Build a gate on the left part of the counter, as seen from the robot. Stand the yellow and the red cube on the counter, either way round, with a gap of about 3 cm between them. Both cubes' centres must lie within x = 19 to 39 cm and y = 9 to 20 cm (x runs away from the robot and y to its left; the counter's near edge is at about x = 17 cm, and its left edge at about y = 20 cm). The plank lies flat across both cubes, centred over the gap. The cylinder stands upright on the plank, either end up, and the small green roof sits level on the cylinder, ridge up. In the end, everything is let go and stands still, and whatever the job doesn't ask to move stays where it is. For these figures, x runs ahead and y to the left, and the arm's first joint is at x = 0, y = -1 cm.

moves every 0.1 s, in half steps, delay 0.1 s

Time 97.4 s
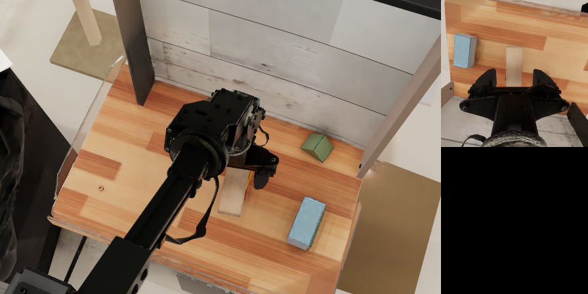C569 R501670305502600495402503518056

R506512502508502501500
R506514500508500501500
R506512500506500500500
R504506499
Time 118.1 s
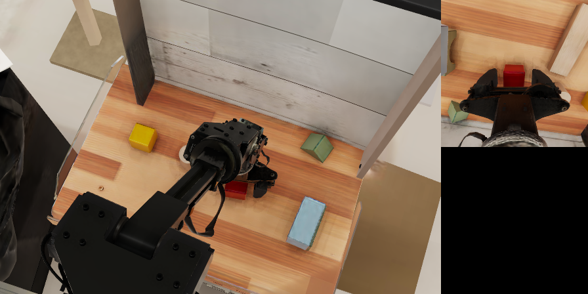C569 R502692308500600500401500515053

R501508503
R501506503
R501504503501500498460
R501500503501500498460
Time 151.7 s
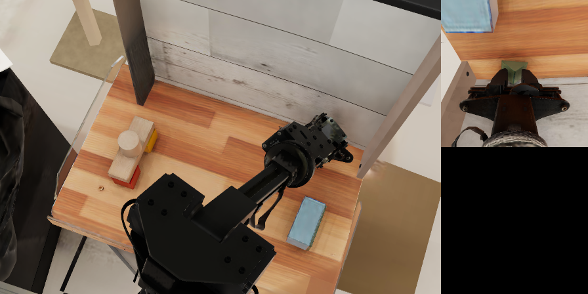C569 R530692323516592536409500541022

R477502475492498506500
R480502478492500504500
R483502481492500504500
R481502483494498504500
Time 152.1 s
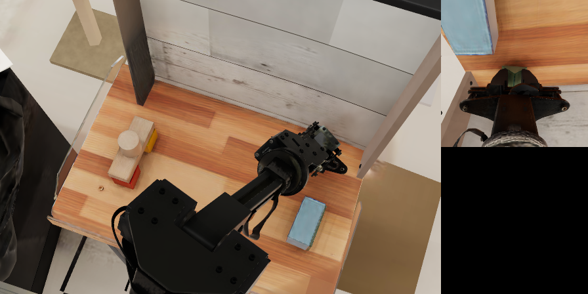C569 R528692319516593533409501542022

R480500485494498504500
R482500485492498504500
R484498490494498504500
R486498491497498503516
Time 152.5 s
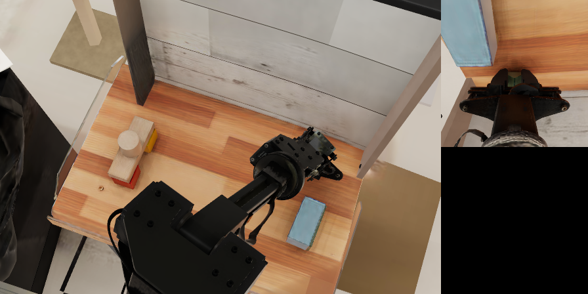C569 R527693317515594531409501542022

R487498494497498503516
R491498497497498503509
R494494500
R491494501
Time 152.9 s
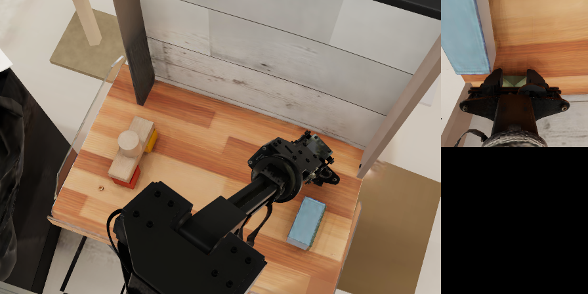C569 R526694316514595529409500542038

R494496500
R497496501
R500496500
hold
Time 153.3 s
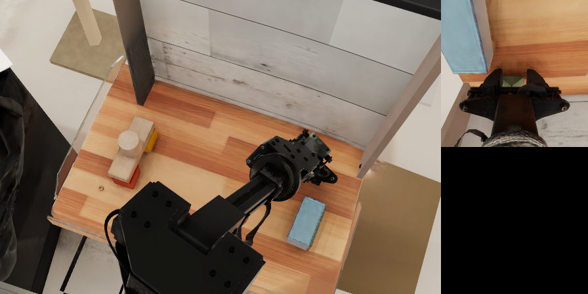C569 R525694316513595529409500541038

hold
hold
hold
R500488500497484497518
R501476498494468494518
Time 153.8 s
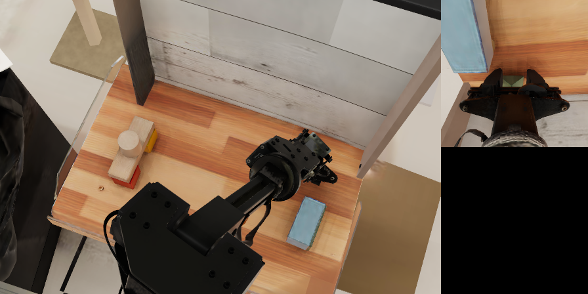C569 R524693316512595528408500539046

R502470501496462492510
R502472501496464492500
R504478501496464492500
R507482504497462490500
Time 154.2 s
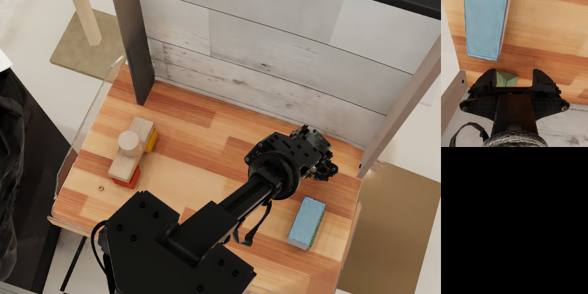C569 R523689315508596525401506511056

R507488504495464490500
R506494502494464492500
R505496504494462492500
R507498504494464492500
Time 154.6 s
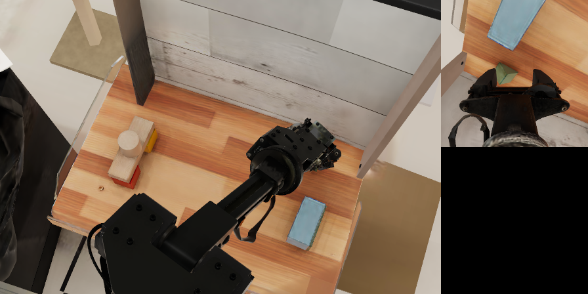C569 R524687316508597524402512483056

R508500503494464492500
R506504502494464492500
R508506503494462492500
R507506504494462494500
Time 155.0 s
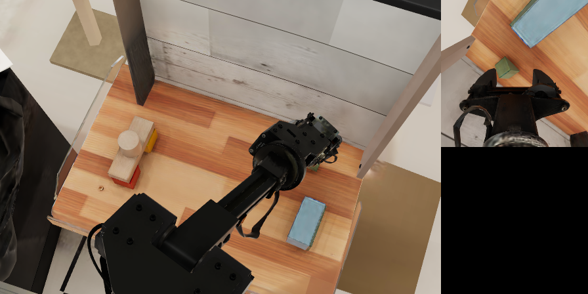C569 R525685317508597523412518457056

R506508502492464493500
R506510502492464493500
R503510503492462493500
R503512503492462493500
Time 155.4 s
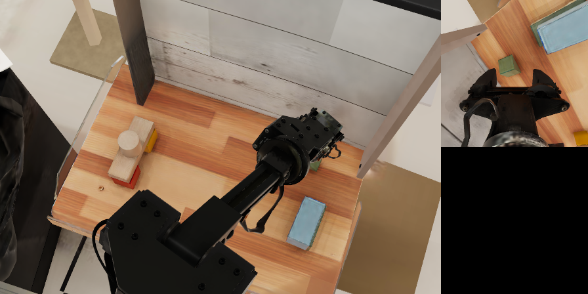C569 R526686317508598521427520434056

R503514503492462493500
R503516503491462495500
R501520503491462495500
R501524503492462493500
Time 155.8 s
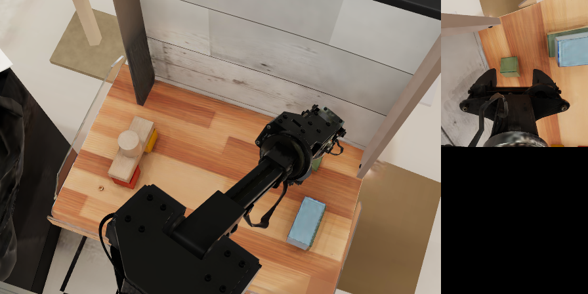C569 R527687318508598518449520416056

R499520502495478496500
R501516503
R502512505
R501510503
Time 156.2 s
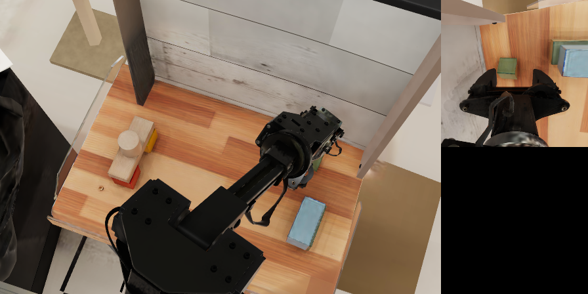C569 R527689318508598516457518411056

R501506503
R501506503
R501506503
R501508503
R501506503
R501504503
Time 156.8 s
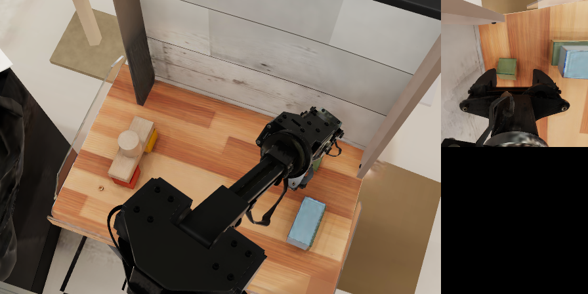C569 R527690317507599515458517411056

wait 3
R502500505503500499500
R505502510504498499500
R503508510
R502514505
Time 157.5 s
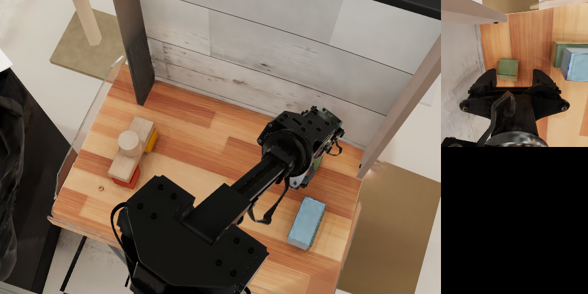C569 R527691318507599515460517410056

R503510503
R504508501
R501508503
R501506503
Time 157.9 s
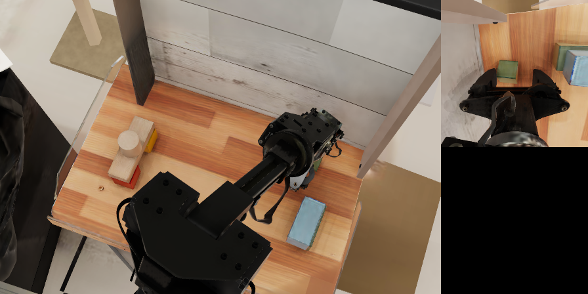C569 R527693318508599515460517410056

R503502503
hold
hold
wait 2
R499502497496500501500
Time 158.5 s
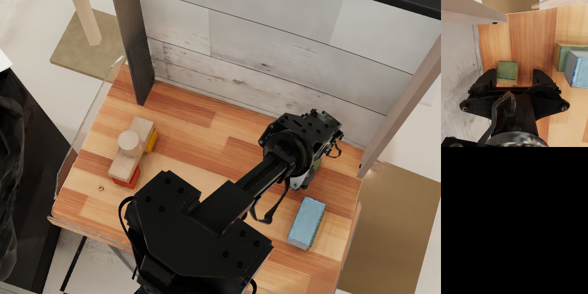C569 R527693318508598515461517410056

R496504492488500504500
R494506487482502509500
R491508482477502511500
R491508482475502511489
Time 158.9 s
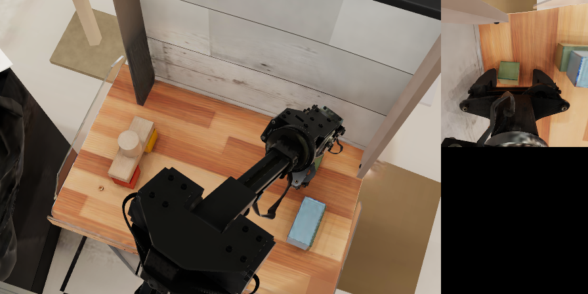C569 R527694318505599509460510409056

R493506485478502509489
R493504489487500506460
R495502490492500504460
R494502492495502502469
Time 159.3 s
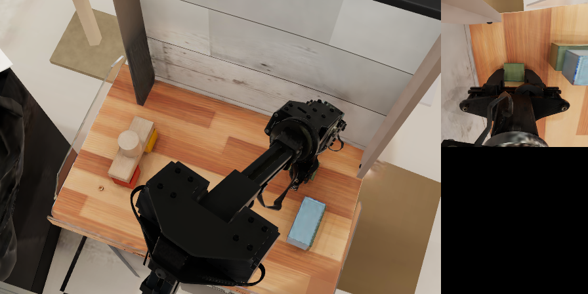C569 R527694317502600502460502409028

R496502492495502502473
R496500492495500502473
R496500492495500502473
R496502494
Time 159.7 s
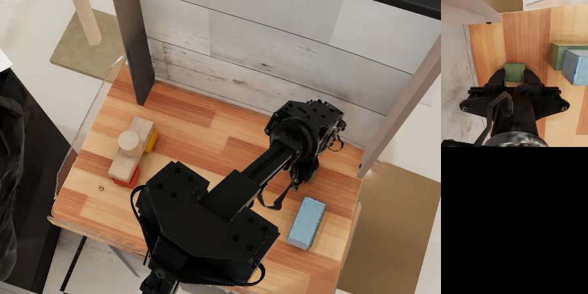C569 R527694317501600501460501409028

R497500497
hold
hold
hold
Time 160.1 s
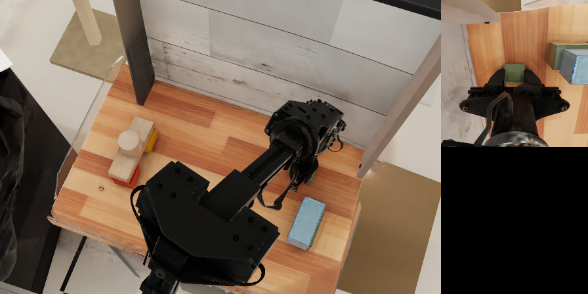C569 R526694316501600500459500409028

R500474500503502499490
R502450501506504496490
R487422506506506494490
R473398510508508494490
R437406510506506496490
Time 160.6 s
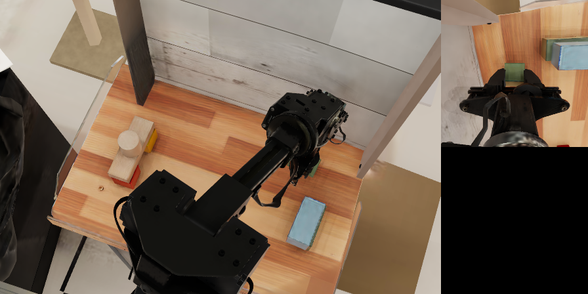C569 R524682317502600501454502411028

R409422507503506497490
R407448506503502499490
R418466504503500499490
R425476497502502501490
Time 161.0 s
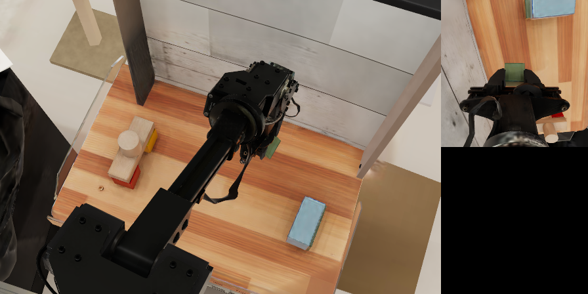C569 R507672318502600501449502414028

R448480499
R446484503503500499490
R434488501502506501490
R423488501500502500490
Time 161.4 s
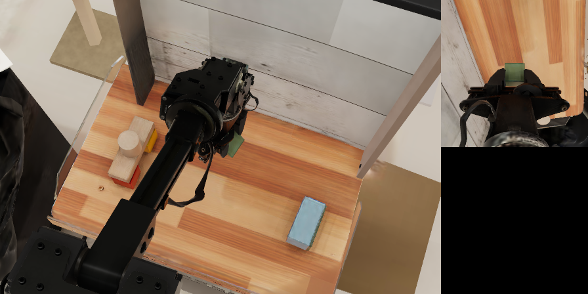C569 R495670318502600501445501416028

R444488502
R444490502502498501490
R434494501502504501490
R426494500502502501490
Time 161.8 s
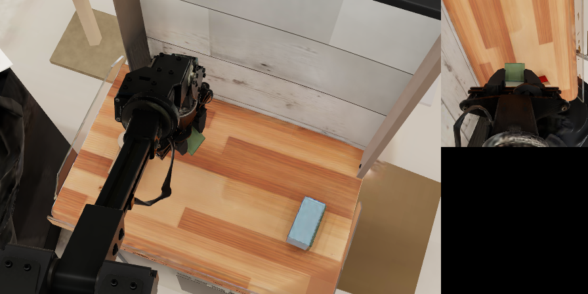C569 R483670318501600500442500418028

R443494499
R453500501502500501490
R461502503502504501490
R463504504
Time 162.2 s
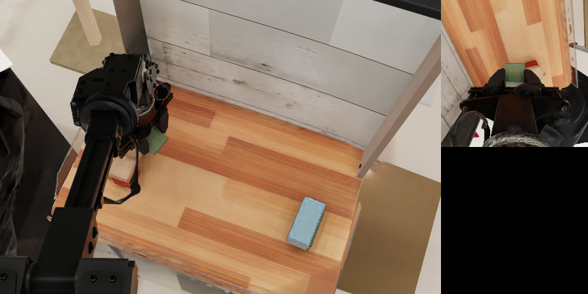C569 R473670318501600499441500419028

R470506502502502501490
R475504504
R484504503
R492510504
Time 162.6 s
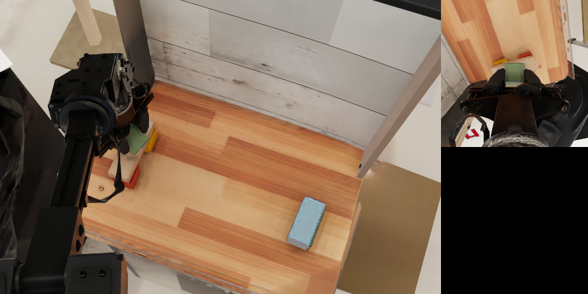C569 R468670318501600499440500420028

R497514508
R498516506502502501490
R497518508
R497516509506502502490
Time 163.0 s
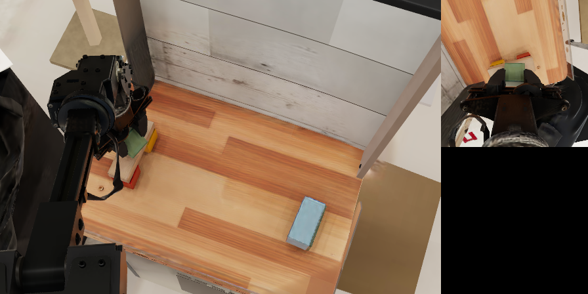C569 R468672318501600497440498420028

R497510509506502502490
R497504508
R497502508
R499502508
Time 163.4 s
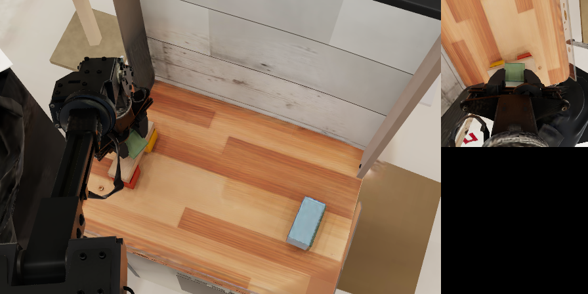C569 R468674318501600497439498421028

R499502508
R499502504
hold
hold
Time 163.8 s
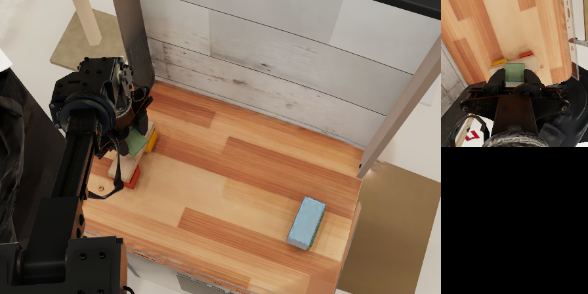C569 R468674319501600499439500421028

hold
hold
R498502499
R496502501
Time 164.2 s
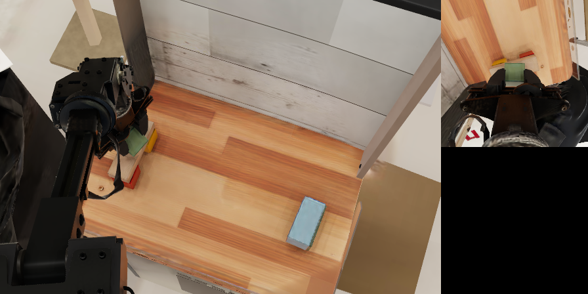C569 R468674319501600499439500420028

R496506501
R499510504
R501510504
R501508503
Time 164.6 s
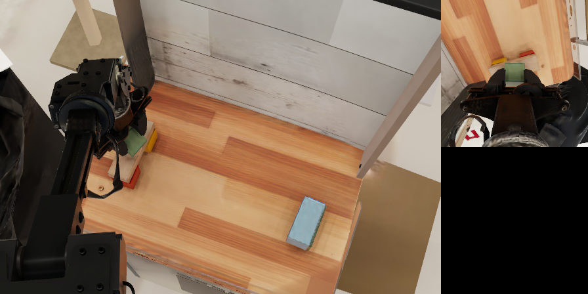C569 R468675319501600499440500420028

R501502503500500500517
R499500502500500500517
R500502500500500500514
hold
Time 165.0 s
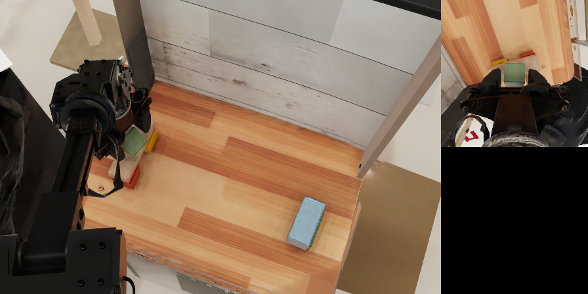C569 R468676319501600499440500420044

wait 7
R500476506504500499500
R501452511509500499500
R500438506507500498500
R498426506506500500500
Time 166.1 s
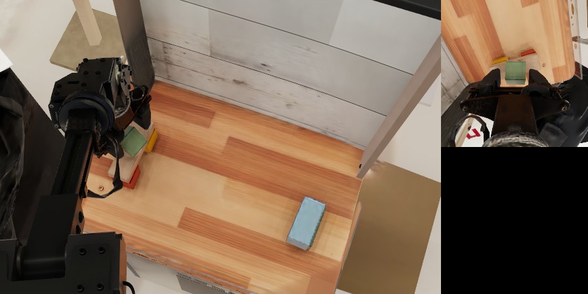C569 R467671321501600503439503421044

R510432482497500501500
R525442464492500499500
R520462473494502500500
R511482487
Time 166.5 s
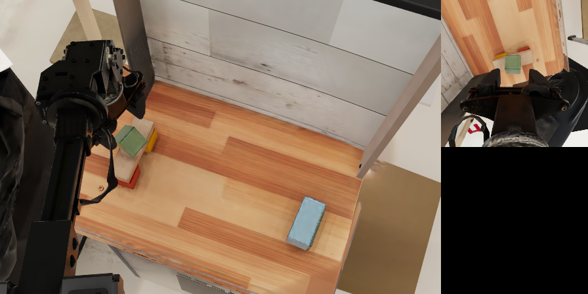C569 R468661318500600502439502421044

R507492492
R507492492
R505492491
R505492491
R506494496
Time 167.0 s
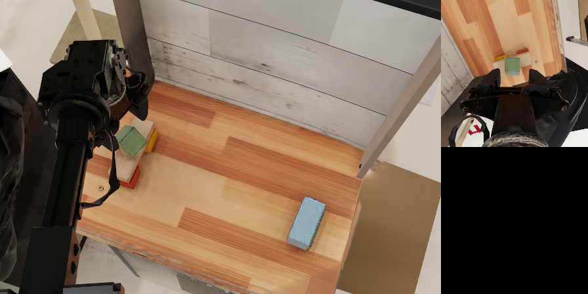C569 R469661317500600500439500421044

R503496497
hold
hold
hold
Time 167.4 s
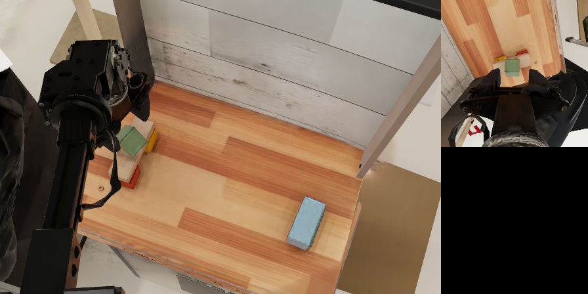C569 R469661317500600500439500421044

hold
hold
hold
hold
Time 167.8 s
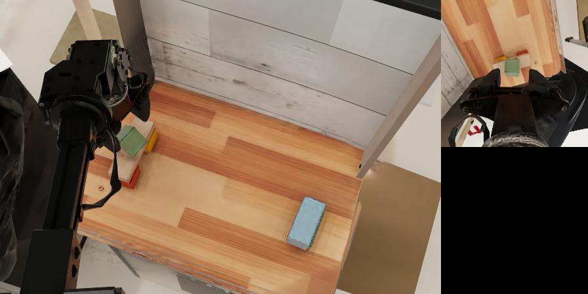C569 R469661317500600500439500421044

hold
hold
hold
hold
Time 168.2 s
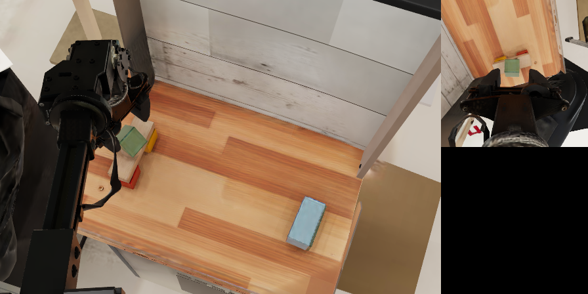C569 R469661317500600500439500421044

hold
hold
